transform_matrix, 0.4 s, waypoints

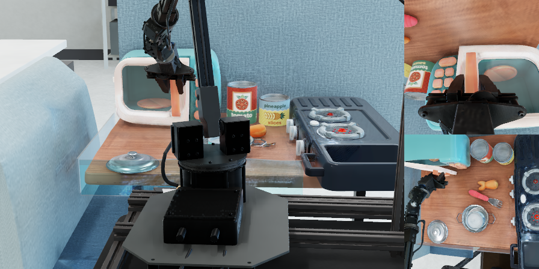R 424 125 98, 66 -5 -75, 10 100 1, 20. Camera -837 -92 385, 95 12 -29, 12 -99 0
matrix: -0.748 0.096 0.657 0.424 0.079 0.995 -0.055 0.125 -0.659 0.011 -0.752 0.098; gripper: 0.020

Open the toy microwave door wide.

matrix: -0.693 0.402 0.598 0.371 0.313 0.916 -0.252 0.153 -0.649 0.013 -0.761 0.095; gripper: 0.018
